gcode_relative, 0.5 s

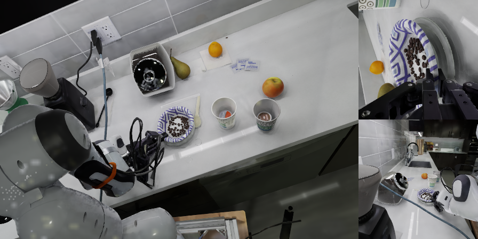R 393 -22 31, 56 -67 -48, -32 36 -88, 10. Camera -46 -298 925, 48 20 -85, -5 -97 -26

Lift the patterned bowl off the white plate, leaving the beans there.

G91 G1 X-0.4 Y0.0 Z11.8 A0.0 B0.0 C0.0 S9.2
